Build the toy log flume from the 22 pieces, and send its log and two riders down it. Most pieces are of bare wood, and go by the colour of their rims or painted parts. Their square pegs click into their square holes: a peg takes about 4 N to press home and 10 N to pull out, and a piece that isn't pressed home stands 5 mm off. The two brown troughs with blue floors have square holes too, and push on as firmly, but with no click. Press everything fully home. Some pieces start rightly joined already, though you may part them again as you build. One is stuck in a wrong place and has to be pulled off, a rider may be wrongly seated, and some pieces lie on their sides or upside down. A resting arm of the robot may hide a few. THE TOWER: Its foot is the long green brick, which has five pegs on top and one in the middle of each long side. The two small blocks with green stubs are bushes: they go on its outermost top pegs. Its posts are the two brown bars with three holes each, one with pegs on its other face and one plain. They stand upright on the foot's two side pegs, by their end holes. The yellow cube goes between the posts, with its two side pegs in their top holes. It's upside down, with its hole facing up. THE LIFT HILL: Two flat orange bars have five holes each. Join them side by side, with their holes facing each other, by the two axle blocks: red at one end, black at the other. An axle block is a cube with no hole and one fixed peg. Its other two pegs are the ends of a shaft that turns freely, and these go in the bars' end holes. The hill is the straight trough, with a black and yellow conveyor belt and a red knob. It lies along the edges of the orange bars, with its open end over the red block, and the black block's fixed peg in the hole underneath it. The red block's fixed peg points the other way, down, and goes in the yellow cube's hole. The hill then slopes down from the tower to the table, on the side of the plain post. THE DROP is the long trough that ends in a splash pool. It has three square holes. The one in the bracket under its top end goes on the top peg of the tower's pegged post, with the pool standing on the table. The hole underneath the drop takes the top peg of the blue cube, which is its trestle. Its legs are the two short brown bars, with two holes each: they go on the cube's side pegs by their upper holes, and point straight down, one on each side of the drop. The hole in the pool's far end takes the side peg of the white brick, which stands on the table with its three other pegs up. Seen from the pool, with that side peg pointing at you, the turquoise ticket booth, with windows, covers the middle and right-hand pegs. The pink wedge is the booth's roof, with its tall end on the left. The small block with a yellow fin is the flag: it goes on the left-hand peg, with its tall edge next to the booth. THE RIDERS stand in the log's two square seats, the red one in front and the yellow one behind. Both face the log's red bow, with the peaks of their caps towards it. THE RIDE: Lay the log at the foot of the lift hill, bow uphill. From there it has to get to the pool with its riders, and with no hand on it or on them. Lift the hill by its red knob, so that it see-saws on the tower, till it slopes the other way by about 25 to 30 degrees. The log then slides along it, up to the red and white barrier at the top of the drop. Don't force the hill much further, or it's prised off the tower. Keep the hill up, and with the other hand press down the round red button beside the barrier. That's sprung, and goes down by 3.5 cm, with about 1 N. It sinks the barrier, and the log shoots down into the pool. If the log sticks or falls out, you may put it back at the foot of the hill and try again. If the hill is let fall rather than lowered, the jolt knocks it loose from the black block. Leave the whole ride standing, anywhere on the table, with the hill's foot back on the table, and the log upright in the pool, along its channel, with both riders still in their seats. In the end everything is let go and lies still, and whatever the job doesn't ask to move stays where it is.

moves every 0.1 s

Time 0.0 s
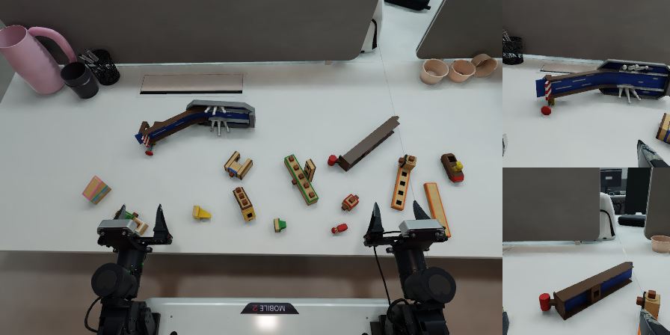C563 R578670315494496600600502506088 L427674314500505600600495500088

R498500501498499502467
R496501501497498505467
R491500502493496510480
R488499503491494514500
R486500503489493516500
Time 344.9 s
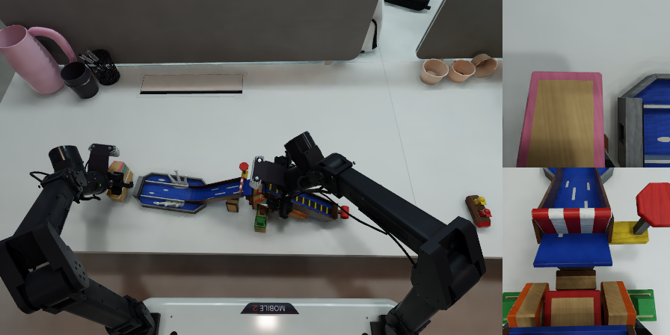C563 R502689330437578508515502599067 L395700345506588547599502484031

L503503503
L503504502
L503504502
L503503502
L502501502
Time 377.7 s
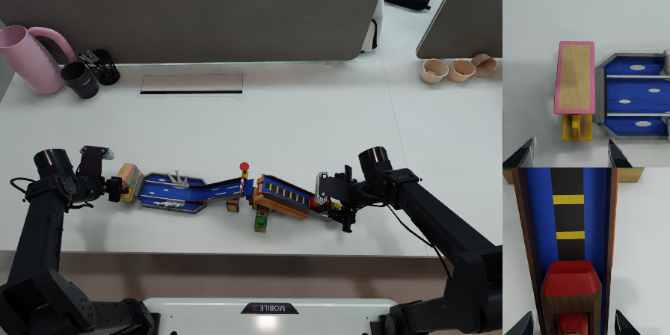C563 R541700324441580509516500599055 L399686335507587548599501483049

hold
R503497499
R506493499
R513484499
R517476498
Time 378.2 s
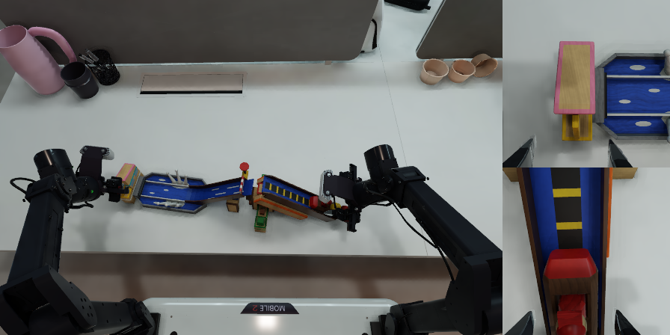C563 R545696324442581510518501598055 L399686335507587548599501483049

R524480495
R529487493499498500500
R527496493
R520499495499497499500
R514502496
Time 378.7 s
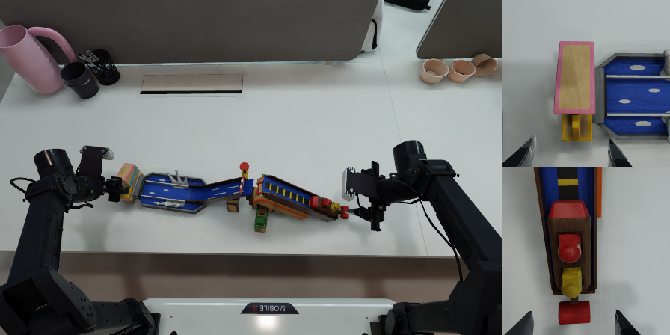C563 R556692322442581509517501598055 L399686335507587548599501483049

R511503497
R510504497
R510505496
R510507496
R509507496
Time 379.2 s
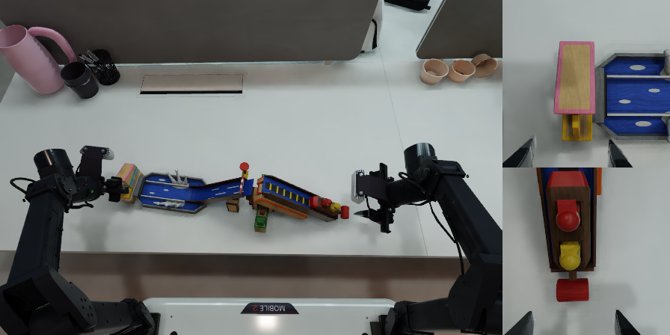C563 R562694322443582509517501599055 L399686335507587548599501483049

R508507496498499501500
R508508495
R504510496
R500510497
R499508499
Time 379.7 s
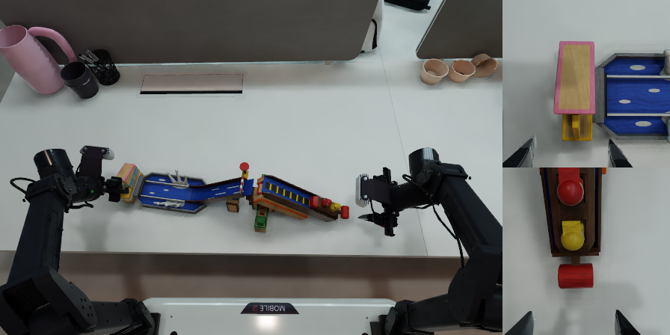C563 R565698320443582508517502599055 L399686335507587548599501483049

R497506500
R495506500
R494507500
R495506500
R496505500
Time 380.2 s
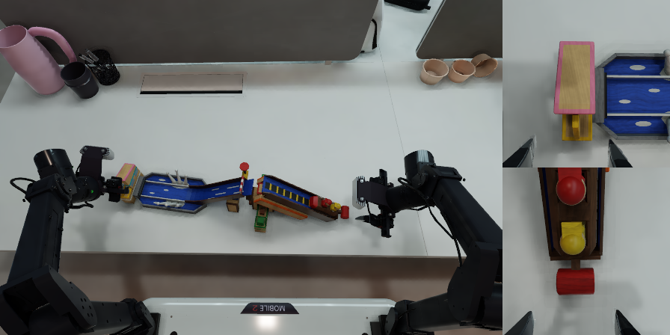C563 R563700321443582508516502599055 L399686335507587548599501483049

R497503500
R498501500
hold
hold
hold
hold
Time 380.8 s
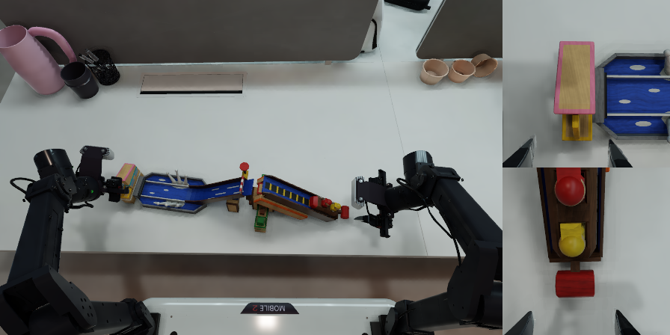C563 R563701321442581508516502599055 L399686335507587548599501483049

hold
hold
R499502500
R498503501
R496507501
R495509501
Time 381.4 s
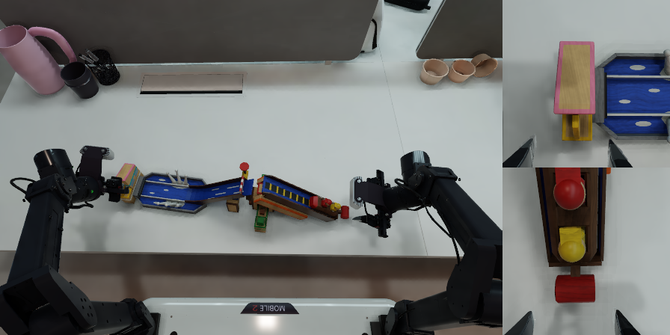C563 R562702321442581507516503599055 L399686335507587548599501483049

R494511501
R494511502
R493511502
R494510502
R497507502
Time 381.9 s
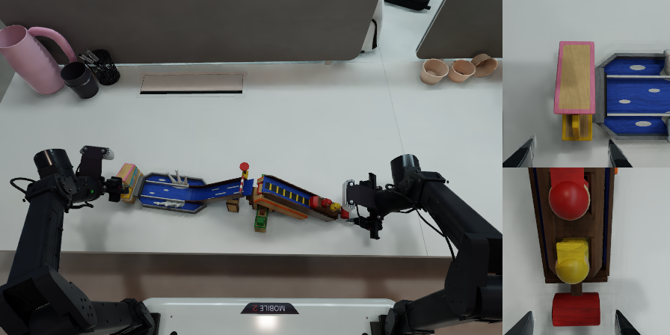C563 R559706321442581507515503599055 L399686335507587548599501483049

R498506502
R497507501
R496508501
R498506501
R499505501
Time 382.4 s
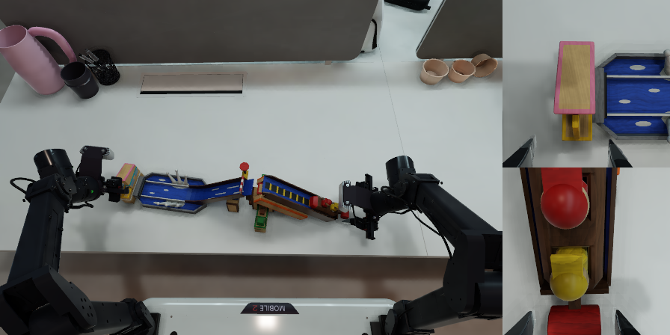C563 R557709321441581507516503599055 L399686335507587548599501483049

R499506501
R499505501
R501503501
R502502500500500499460
R502502500500500499460
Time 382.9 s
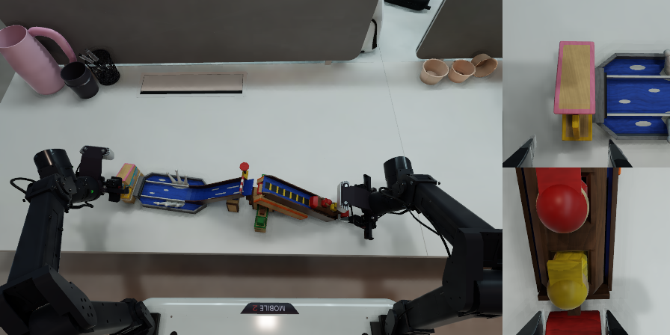C563 R556710322441581507516503599037 L399686335507587548599501483049

R502502500500500499460
R501501500500500499469
R501501500500500499469
R502501500500500499469
R502501500
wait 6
R502496500500500500490 L503499503500501499460
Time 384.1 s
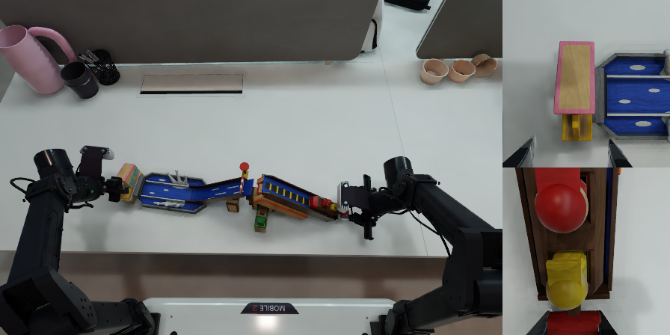C563 R556710321442581507515503599032 L399686335508587548599501483043

R503492500 L507497506499501498460
R504483499501500502490 L517493512498501495463
R506476499501500504490 L524490516497502492482
R505471499501500505490 L529490517497502491500
R504469499501500505490 L532490516496502490500
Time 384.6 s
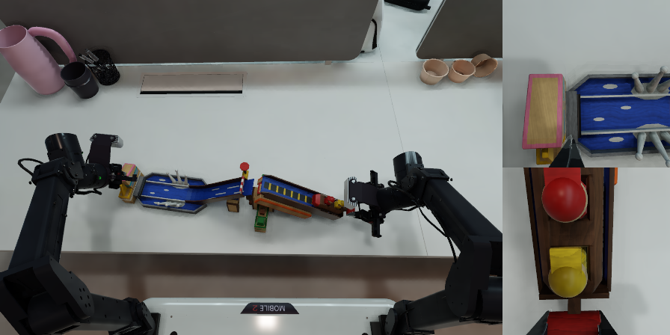C563 R559702321440580507515503599032 L408683342516588545598493480000

R503468498501500504490 L533490515495502490500
R501467499501500505490 L534489514495502490500
R500467499501500505490 L535490512494502491500
R498467499501500506490 L536491511494502491500
R496467499501500506490 L536491509494502491500
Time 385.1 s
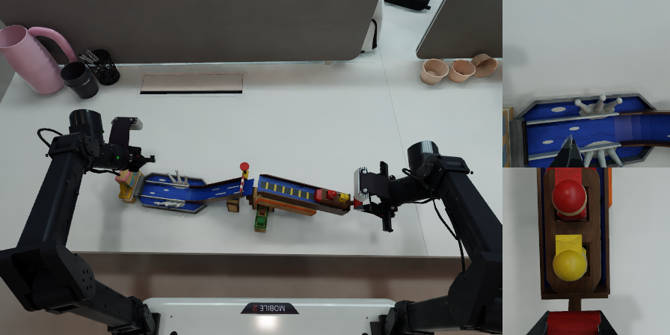C563 R560689321437577507515503599032 L424678349528588538595479477000

R495467499501500506490 L536491508493502491500
R494466499502500506490 L537491506493502492500
R492465499502501507490 L537491504492502492500
R490465500502500507490 L537491503492502492500
R489466500501500507490 L537492502492502492500
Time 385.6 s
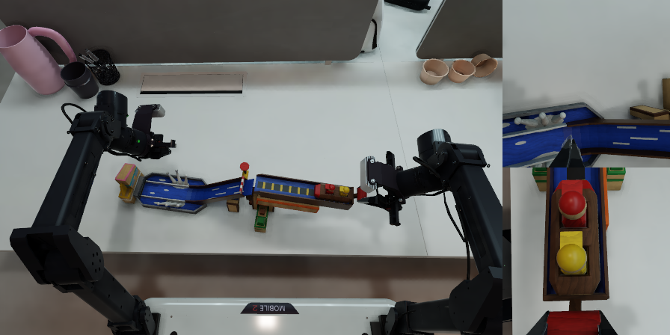C563 R558676321434575508515503599032 L440674353539588528591467475000

R487466501501500507490 L538492499492502493500
R486466501501500508490 L538492498491502493500
R484466501501500508490 L538492497491501494500
R483466501502500508490 L538493495491501494500
R481467501502501509490 L537493493491501494500
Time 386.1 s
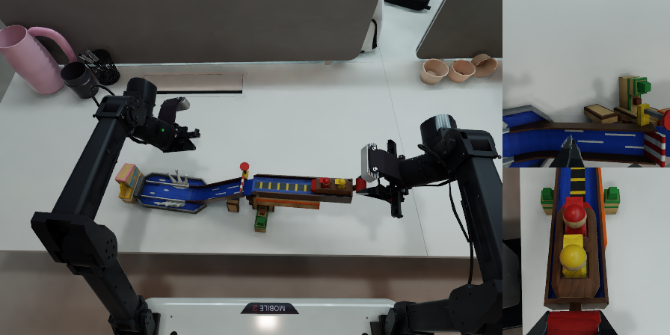C563 R555665322432573508514503599032 L456671353546587518588458478000

R479466502501501510490 L537493492490502494500
R477465503502500510490 L537493490490502495500
R476465503502500510490 L537494488490502496500
R476469503501500510490 L533494488490502496500
R476470504501500510490 L531495488491501497500
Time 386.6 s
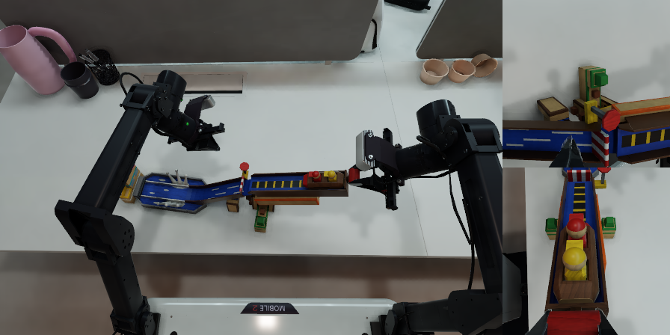C563 R547653323428569509515503599032 L473667350552585504584449481000

R480476503501500509490 L525496488492501497500
R484481502502499508490 L518497491493501498500
R488487502502499507490 L515498492494501498500
R490489502502499507490 L512500493495500499500
R492491502501499506490 L512499493496500499500
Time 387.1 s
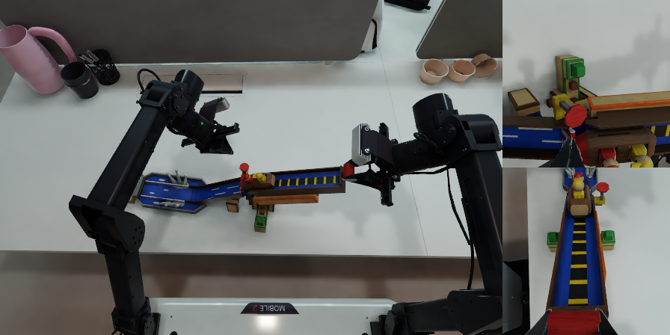C563 R544649323426567510516503599032 L481667347553584497583447484000

R493491501501499506490 L512499493496501498500
R493492501502499506490 L513500492496501498500
R493492501502499506490 L513501492495501498500
R495494501501499504490 L512502493495501499500
R497496500 L512504493495501499500
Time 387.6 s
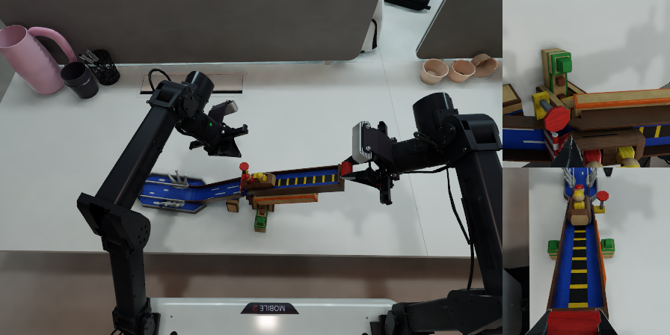C563 R543648324424564510515503599032 L486667344554584493582445485000

R498498500 L509506494497500499500
L506507495
L504505498
L502502499
L502503499
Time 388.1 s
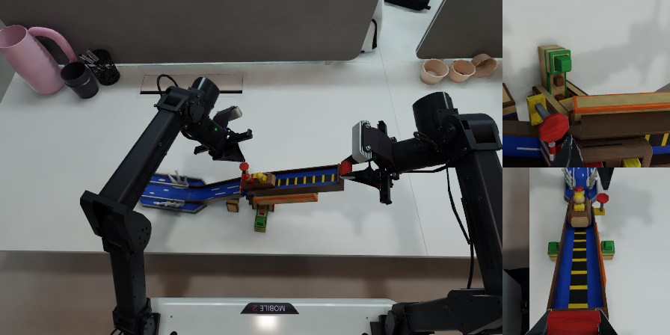C563 R543648324423563510515503599032 L488671343554584491582445487000

L501504498
L501502499
L501500499
L502499499
L502498498
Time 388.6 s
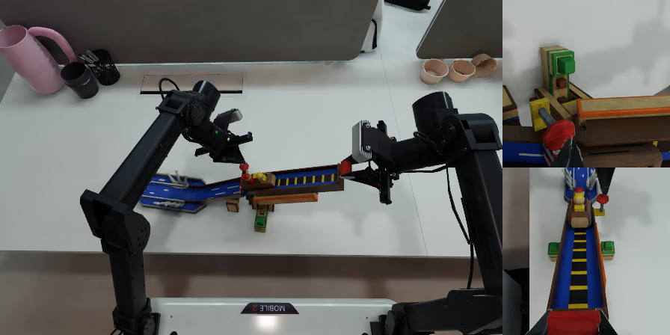C563 R542647324423563510515503599032 L488674343554584491582445487000

L501497498
L501496498
L501496499
L501497499
L501497498
L501498499
hold
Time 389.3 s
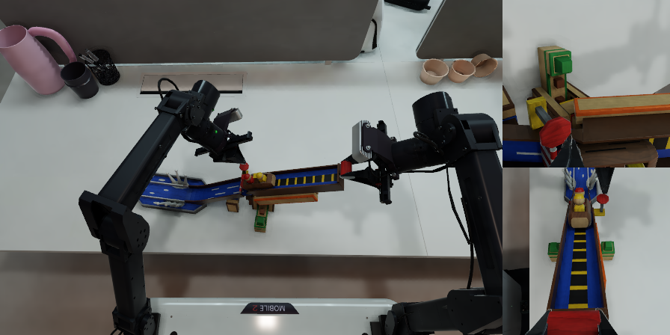C563 R542647324423563510515503599032 L488673343555583491582444486000

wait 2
L500502500
L500504500
L501508500
L502511501500501500500
L502511502
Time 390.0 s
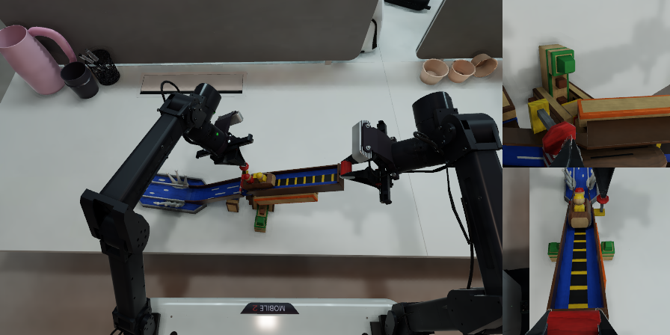C563 R542647324423563510515503599032 L488675342555583490582444487000

L501512502
L500514501
L500513501
L500512501
L500510502
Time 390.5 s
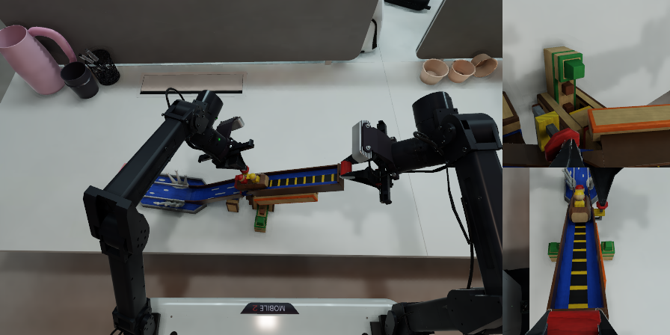C563 R542647324423563510515503599032 L489681342555583489582444487000

L500507502
L500507502
L499508501
L499509501
L499507501
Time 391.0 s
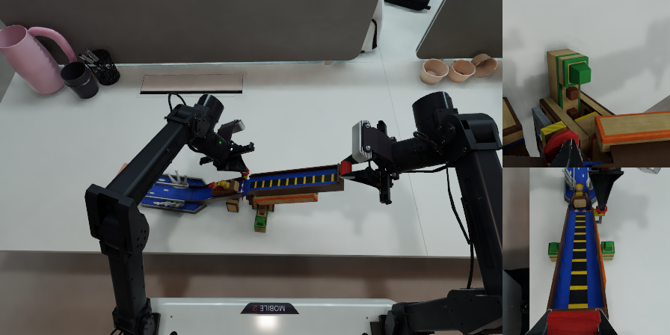C563 R542647324423563510515503599032 L489684342555583490582444487000

L499506501
L499504501
L499503501
hold
hold
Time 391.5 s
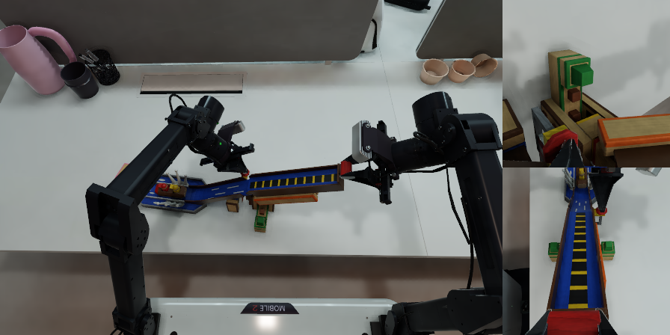C563 R542647324423563510515503599032 L489685342555583490582444486000

hold
hold
hold
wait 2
R503503500 L500497500
R506505500 L500494500
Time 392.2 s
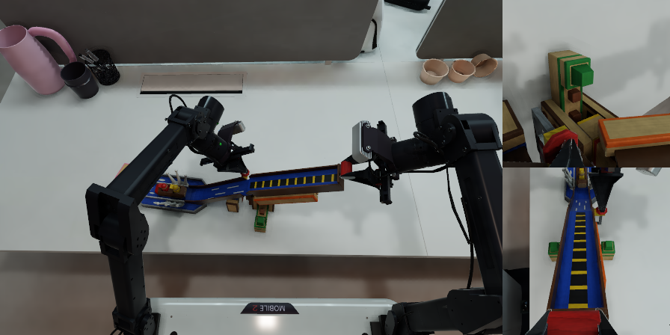C563 R543648324423563510515503599032 L489685342555583490581444486000

R512513499500500498490 L499487500
R516519498500500497490 L499482500
R518524497500500496490 L499480499
R519526498500500495490 L498480499
R518528498501500495490 L498479499
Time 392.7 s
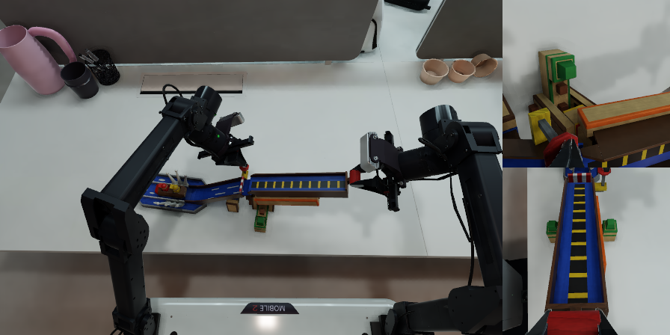C563 R550657323425566509515504599032 L489676343556582491581443485000

R517528498501500495490 L498479499
R515529499501500495490 L496475499498499502500
R514529499501499495490 L494471499499499502500
R512530500501499495490 L483473499502497503540
R511530500501500495490 L472479500505495504540
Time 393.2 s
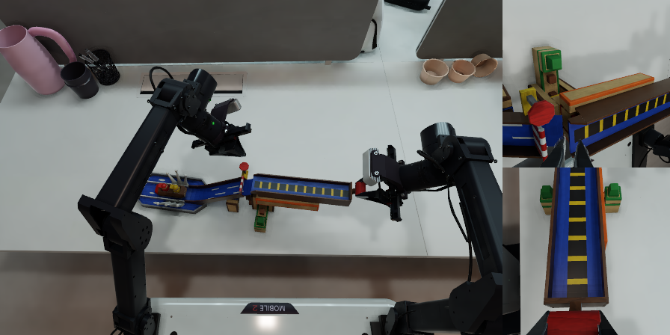C563 R556671321429570508515504599032 L486663343555584494582445484019

R510531500501500495490 L464483503508494505531
R508531501501500496490 L462484504510494505512
R507530501501500496490 L463489503511494506500
R506531502501500496490 L462491502511494506500
R504532502501500495490 L462492501512493506500
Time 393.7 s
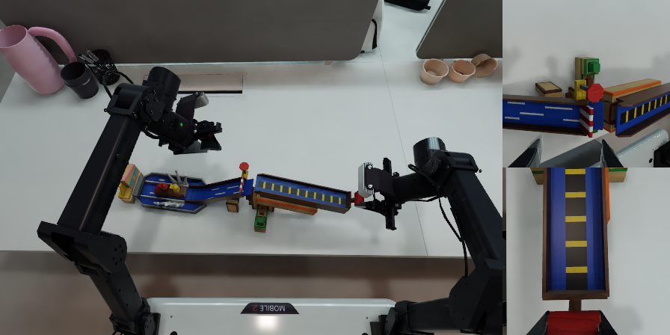C563 R559685321433574508515504599032 L469657343547587513588455485040

R503532502500500495490 L462493501512493507500
R501528502500500495490 L462493500511493507500
R501525502501500496490 L462494498511493507500
R500519502501500497490 L462496496511492508500
R500516502 L462496495511492508500
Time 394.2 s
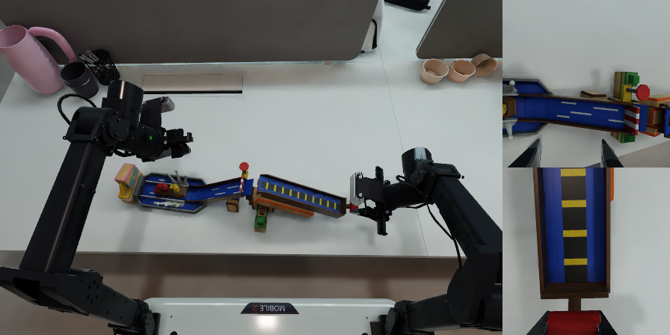C563 R559697321437577507515504599032 L451654341535588532594467489040

R500514502500500497490 L462496494511492508500
R500514502 L462497492510492509500
R500514502 L463498490510492509500
R499514502501500497490 L463500489510491510500
R499514502501500497490 L464501488509491510500
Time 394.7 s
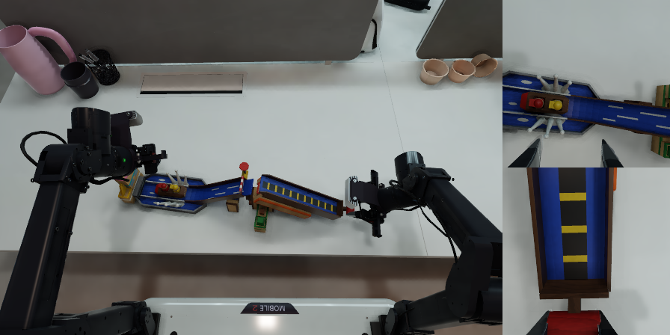C563 R558702321438578507515504599032 L434654334518585549598480498040

R499513502501500497490 L464501488509491510500
R499512502 L470501490508492508500
R499511502 L477501493506494507500
R499510502500500498490 L484501496505495505500
R499510502 L486501496504496505500
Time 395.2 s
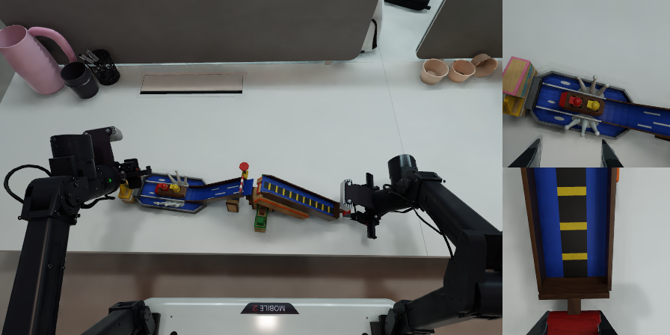C563 R557707321440579506515504599032 L424655328505582558599490506040

R500509502501501497490 L486501496503496504500
R500508501 L486501496503496504500
R500506501 L487501496503496504500
R501504502 L488500496503496504500
R502503502 L487501496503495504500
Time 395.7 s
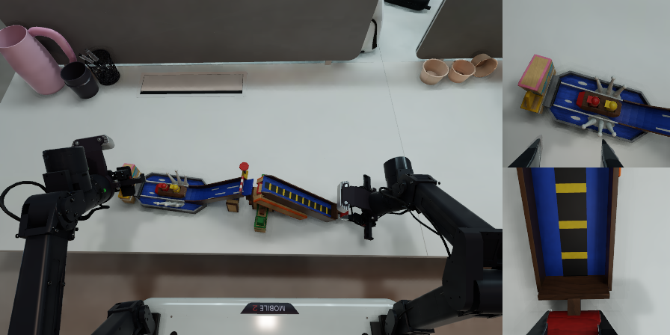C563 R556710321441580507515503599032 L419656325497579561599495511040

R502502502 L487502495503495504500
R502502502 L487501496503496504500
R502502502 L489500497503496504500
R502502502 L491500498502497503500
R502502502 L492500498502497503500
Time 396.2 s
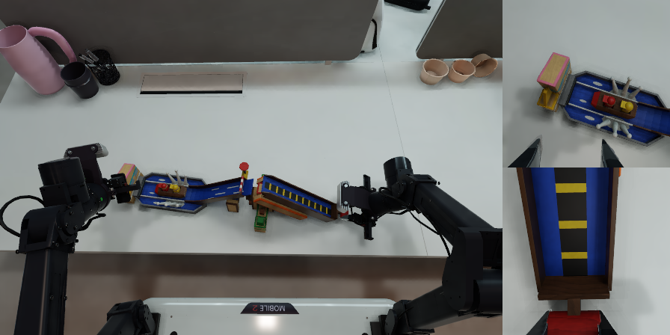C563 R556710321441580507515503599032 L415657322491577563599499515040

R502502501 L491501498502497503500
R502501501 L491501498502497503500
R502502501 L492500499502497503500
R502502501 L494499500502498502500
R502501501 L495499501
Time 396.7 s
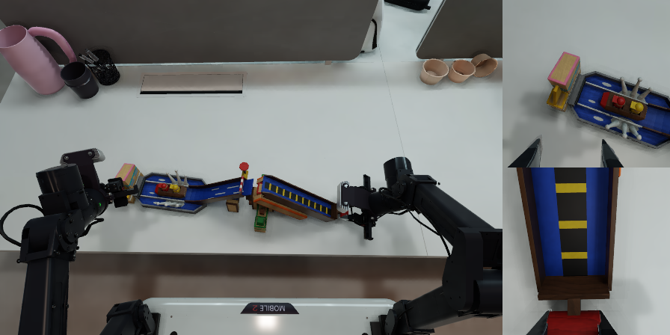C563 R556710321441580507515503599032 L413658320487575564598502518040

R502501501 L497499502
R502502501 L498499502
R502502501 L498499503
R502501501 L498499503
R502501501 L499499502
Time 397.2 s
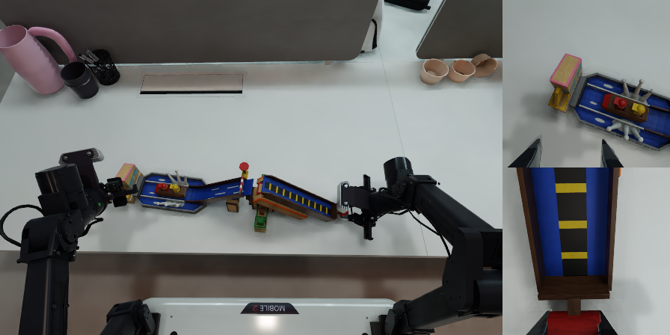C563 R556710322441580507515503599032 L412658320487575565598502518040

R502501501
R502501501
R501500501500500499519
R501499501500500499519
R501499500500500499516
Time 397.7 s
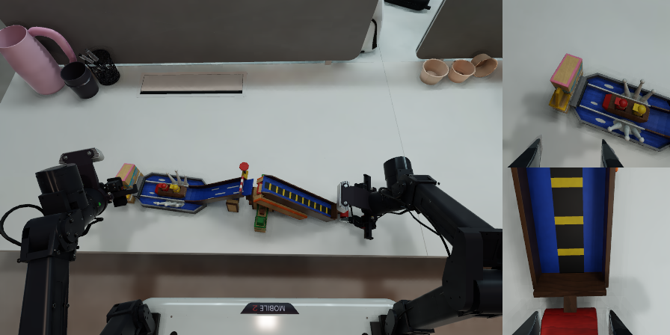C563 R556710322442581508515502599048 L412658321486575565598502518040

R499498499
R498497498
R498497498
R503491498
R508484497
R512475495
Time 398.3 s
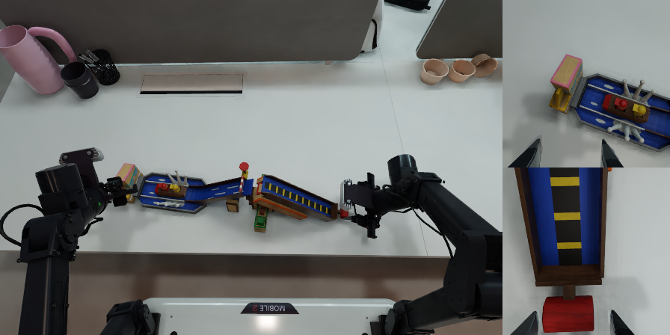C563 R559707322443581508516502599049 L412657321486575565598502518040

R512469492
R507465488
R503465485
R499465482498499502500
R498466481498499502500
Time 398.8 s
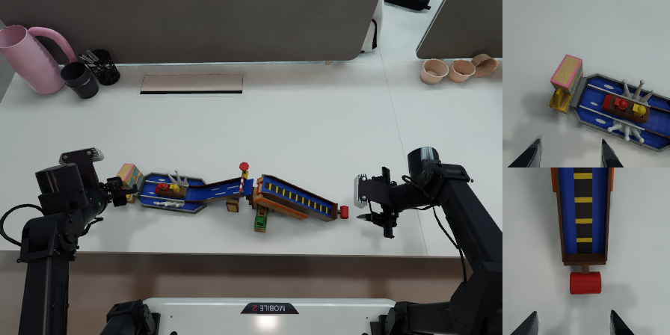C563 R562691318443582508516502599049 L412657321486575565598502518040

R497471482
R497477484
R497487490
R498494495
R498497498
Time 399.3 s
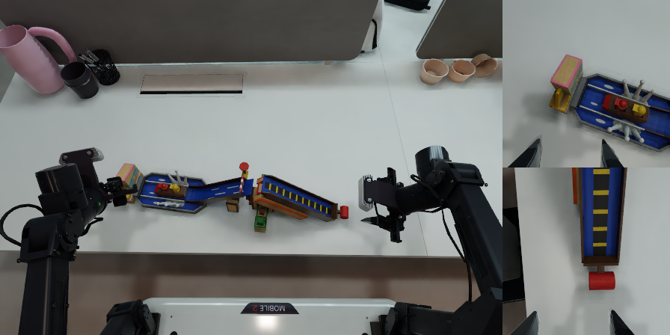C563 R562685314443582507516503599049 L412657321486575565598502518040

R498497498
R498498499
R498498499
R498498499
hold
